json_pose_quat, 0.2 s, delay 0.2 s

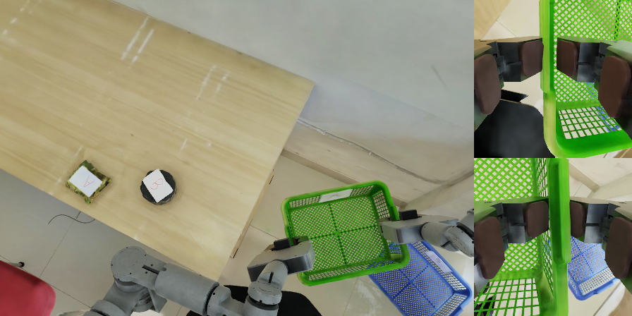R 500 -380 472, 24 -2 -97, 20 -98 7, 16. L 404 -78 486, 33 -18 -93, 26 -92 27, 16. Camera 273 26 1712, 30 7 -95, 10 -99 -4
{"right": {"position": [0.500, -0.380, 0.472], "rotation": [0.023, 0.987, 0.104, 0.119], "gripper": 0.016}, "left": {"position": [0.404, -0.078, 0.486], "rotation": [0.117, 0.970, 0.154, 0.149], "gripper": 0.016}}

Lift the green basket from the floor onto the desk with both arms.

{"right": {"position": [0.500, -0.382, 0.494], "rotation": [0.015, 0.988, 0.097, 0.119], "gripper": 0.015}, "left": {"position": [0.409, -0.079, 0.510], "rotation": [0.110, 0.972, 0.146, 0.148], "gripper": 0.015}}
